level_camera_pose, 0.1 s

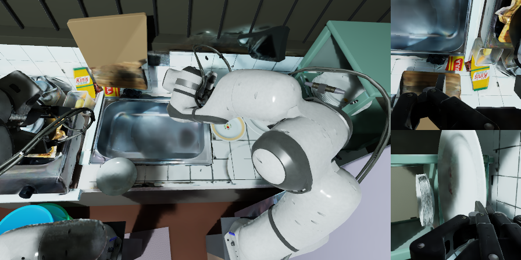R 258 664 482, 93 36 -8, -36 93 4, 5. L -386 538 336, -4 86 51, -100 -1 -7, 88. Camera 1054, 8 87 48, 100 -9 0
R564666370593536492464593504005 L404635334496586551400499493088

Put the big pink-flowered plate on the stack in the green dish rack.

R567664374594535503465594498000 L404635334496586551400499493089
